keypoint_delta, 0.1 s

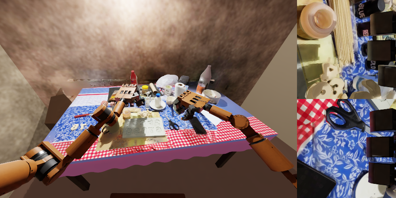R 238 501 511, 3 99 -13, -21 -12 -97, 42, tips -133 -54 130, -144 -102 127, -120 -130 127, -97 -155 115. L -86 490 641, 21 98 -1, -57 13 81, 46, tips -132 58 130, -151 121 124, -115 138 127, -90 162 116. Base. Camera 637, 0 57 82, 100 -1 0

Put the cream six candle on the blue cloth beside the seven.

R500500500499499496501501504t500500499i500500500m500500500r501501500 L417470532520494511521495523t500499500i500500500 B500500500
